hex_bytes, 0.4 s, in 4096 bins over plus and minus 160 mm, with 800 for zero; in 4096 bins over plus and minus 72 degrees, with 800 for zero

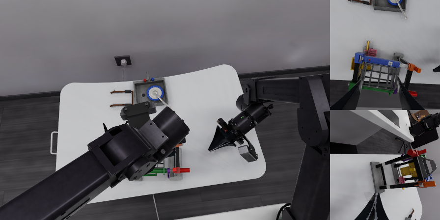R 144 647 134, -73 42 -54, -59 -78 18, 0. L -41 523 112, -1 95 31, 98 -6 21, 52. Camera 743, 0 93 37, 100 0 0

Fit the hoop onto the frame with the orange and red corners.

800800800800800800FFFBEE780B5E8366F0497BD1
